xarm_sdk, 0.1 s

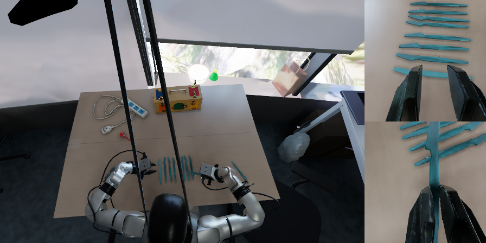R 244 -136 67, 9 57 -82, 98 -17 -1, 9. L 251 125 86, 24 -76 -61, -95 -30 -1, 27. Camera 42 -28 1021, 47 3 -88, 9 -100 1
right.set_servo_cartesian([244.1, -136.0, 67.0, -179.0, -35.3, 79.4])
right.set_gripper_position(95)
left.set_servo_cartesian([251.4, 125.2, 86.3, -179.5, -52.6, -72.9])
left.set_gripper_position(280)

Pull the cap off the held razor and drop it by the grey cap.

right.set_servo_cartesian([237.9, -91.2, 71.3, -179.0, -35.6, 90.3])
right.set_gripper_position(0)
left.set_servo_cartesian([237.6, 56.7, 85.4, -182.1, -52.9, -84.8])
left.set_gripper_position(293)
